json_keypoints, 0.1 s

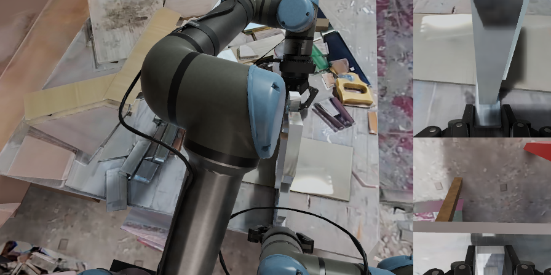R 237 -36 21, 42 2 -91, -4 100 0, 34. L 564 -19 24, -71 -3 -70, -5 100 0, 35. Camera 77 5 758, 44 23 -87, 25 -96 -13
{"right": {"points": [186.9, -37.7, 129.7, 238.5, -62.7, 20.8, 236.1, -8.5, 20.7]}, "left": {"points": [649.3, -15.1, 108.8, 562.8, 8.5, 24.4, 565.5, -46.6, 24.3]}}

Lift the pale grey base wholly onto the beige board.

{"right": {"points": [186.8, -37.5, 130.6, 238.2, -56.6, 21.8, 236.3, -14.3, 21.7]}, "left": {"points": [649.3, -15.2, 109.3, 563.2, 1.9, 24.8, 565.2, -40.1, 24.7]}}
